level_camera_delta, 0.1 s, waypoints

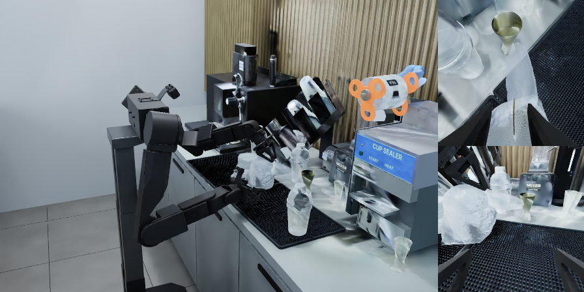R 145 755 1576, 77 7 63, 63 0 -77, 99. L 244 703 1765, 58 77 -26, -41 0 -91, 43. Base. Camera 840, 0 34 94, 100 0 0

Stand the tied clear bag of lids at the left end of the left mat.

R501499500500501500500 L504502494500500499457 B500500500
